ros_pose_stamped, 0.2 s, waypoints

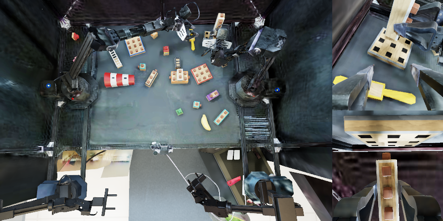R 318 -301 88, 96 -13 -24, 13 99 0, 31. L 314 -178 97, 15 -88 -44, -93 -27 23, 48. Camera -310 -5 1035, 19 -1 -98, -1 -100 1
right_pose: {position: {x: 0.3177, y: -0.3005, z: 0.0884}, orientation: {x: 0.052, y: 0.786, z: -0.041, w: 0.614}}
right_gripper: {position: 0.0314}
left_pose: {position: {x: 0.3136, y: -0.1785, z: 0.0974}, orientation: {x: 0.714, y: -0.459, z: 0.357, w: 0.390}}
left_gripper: {position: 0.0479}

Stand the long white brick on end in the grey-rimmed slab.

right_pose: {position: {x: 0.3093, y: -0.2985, z: 0.0833}, orientation: {x: 0.055, y: 0.792, z: -0.030, w: 0.608}}
right_gripper: {position: 0.0196}
left_pose: {position: {x: 0.3179, y: -0.1789, z: 0.1009}, orientation: {x: 0.712, y: -0.459, z: 0.364, w: 0.388}}
left_gripper: {position: 0.0482}
